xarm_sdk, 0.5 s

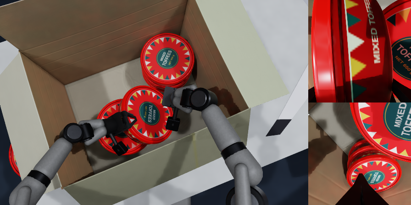R 516 -78 375, 16 0 -99, 23 97 4, 0. L 443 98 324, 22 -63 -75, -26 70 -66, 62. Camera 320 5 1356, 19 0 -98, -2 -100 0
right.set_servo_cartesian([516.0, -78.4, 374.5, 177.9, 8.8, 166.5])
right.set_gripper_position(0)
left.set_servo_cartesian([442.8, 98.4, 323.8, -138.4, -0.9, -160.1])
left.set_gripper_position(586)

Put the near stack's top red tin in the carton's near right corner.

right.set_servo_cartesian([518.9, -83.1, 380.9, 178.4, 9.9, 166.1])
left.set_servo_cartesian([448.0, 93.4, 335.9, -136.6, -0.4, -160.0])
left.set_gripper_position(205)
